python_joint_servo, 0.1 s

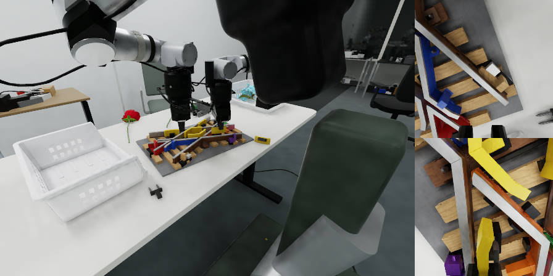R joints -46 -32 63 -102 -35 85 -73, 218 -85 80, 0 0 -100, 85 -53 0, 9. L joints -61 52 -74 -119 50 80 126, 226 130 150, 0 0 -100, -85 53 0, 17. Camera -295 509 447, 62 -62 -48, -70 -71 0
right.servo_j([-0.796, -0.567, 1.099, -1.786, -0.603, 1.488, -1.282])
right.gripper.move(0.009)
left.servo_j([-1.067, 0.900, -1.291, -2.081, 0.864, 1.397, 2.202])
left.gripper.move(0.017)

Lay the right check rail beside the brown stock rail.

right.servo_j([-0.791, -0.562, 1.103, -1.785, -0.598, 1.485, -1.281])
right.gripper.move(0.000)
left.gripper.move(0.016)
